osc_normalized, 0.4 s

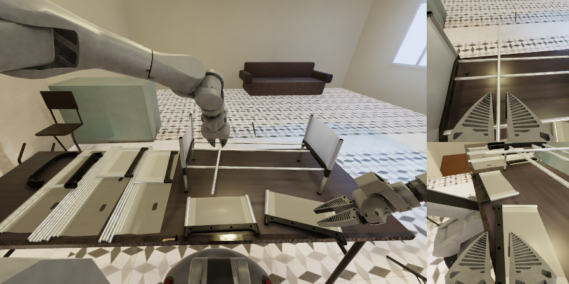R 142 -341 85, 20 69 -69, 96 -28 0, 41. L 403 3 215, 55 -10 -83, -12 -99 3, 27. Base. Camera -236 27 596, 87 0 -50, 0 -100 1

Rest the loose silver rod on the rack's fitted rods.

done
